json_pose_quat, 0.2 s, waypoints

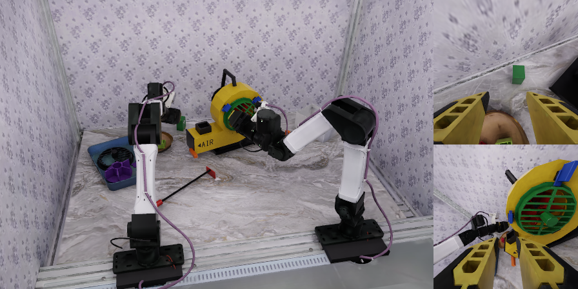R 390 -24 228, 93 36 -3, 24 -69 -69, 27. L 645 201 99, 73 -29 -62, -39 -92 -4, 55. Camera -735 226 941, 80 -13 -58, -16 -99 0
{"right": {"position": [0.390, -0.024, 0.228], "rotation": [0.371, -0.704, 0.140, -0.590], "gripper": 0.027}, "left": {"position": [0.645, 0.201, 0.099], "rotation": [0.070, 0.879, -0.189, 0.432], "gripper": 0.055}}

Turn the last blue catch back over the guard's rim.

{"right": {"position": [0.392, -0.024, 0.226], "rotation": [0.364, -0.707, 0.141, -0.590]}, "left": {"position": [0.635, 0.180, 0.086], "rotation": [0.089, 0.884, -0.202, 0.412], "gripper": 0.056}}
